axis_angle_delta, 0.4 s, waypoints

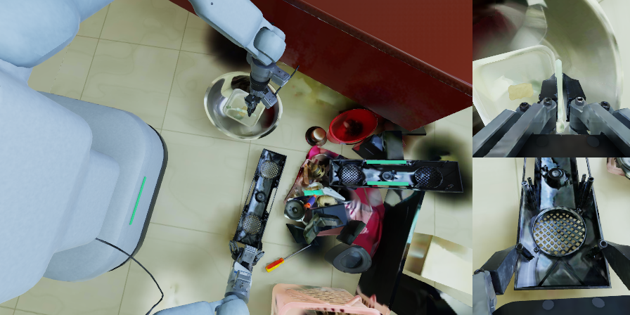R 431 -39 51, 5 70 -71, 100 -8 -1, 86. L 330 413 123, -5 -37 -93, -43 -83 36, 6. Camera 357 65 1002, -5 19 -98, 97 23 0

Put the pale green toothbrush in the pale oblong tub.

right position: 0.1 0.0 0.1; rotation: -0.92 0.06 -0.39 0.1; gripper: 7.0
left position: -0.2 0.2 -2.5; rotation: 0.11 0.92 0.37 0.4; gripper: 0.0
